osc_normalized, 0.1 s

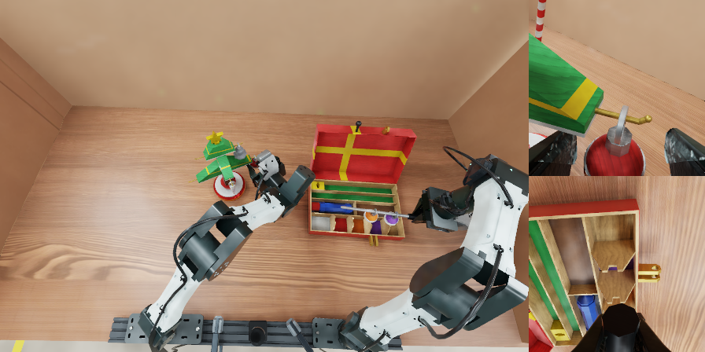R 288 -421 165, 3 23 -97, -99 12 0, 17. L 482 24 118, 79 60 -14, 61 -78 11, 50. Camera 54 -19 862, 45 2 -89, 3 -100 -1

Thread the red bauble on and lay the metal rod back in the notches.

[0.000, 0.000, 0.000, 0.000, 0.000, 0.000, 0.72, -0.001, -0.006, 0.001, 0.008, 0.008, 0.003, -0.04]
